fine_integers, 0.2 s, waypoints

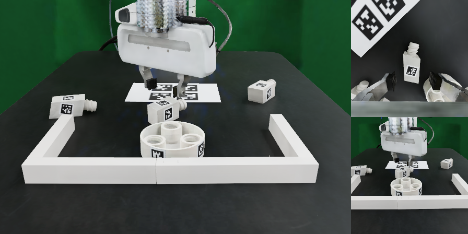R 457 -16 68, 0 0 -100, 63 78 0, 57. Camera 1049 17 263, -92 -2 -40, -2 100 0
45679,-1601,6844,-10470,-29587,-53,5661

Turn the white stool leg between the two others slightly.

45588,-1596,5809,-10474,-29586,-44,5742
